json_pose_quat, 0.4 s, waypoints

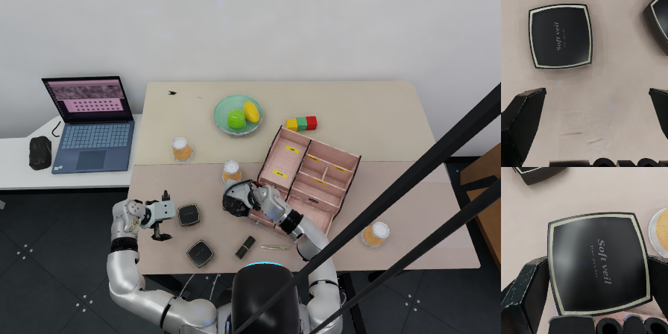R 357 64 68, 21 58 -79, 96 -26 7, 69. L 287 266 71, 8 -43 -90, -99 -17 -1, 82. Camera -5 36 977, 47 -2 -88, -2 -100 2
{"right": {"position": [0.357, 0.064, 0.068], "rotation": [0.172, -0.742, -0.585, -0.279], "gripper": 0.069}, "left": {"position": [0.287, 0.266, 0.071], "rotation": [0.144, 0.744, -0.628, 0.176], "gripper": 0.082}}

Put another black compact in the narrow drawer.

{"right": {"position": [0.339, -0.017, 0.111], "rotation": [0.158, -0.774, -0.537, -0.294], "gripper": 0.054}, "left": {"position": [0.328, 0.224, 0.068], "rotation": [0.134, 0.766, -0.605, 0.173]}}
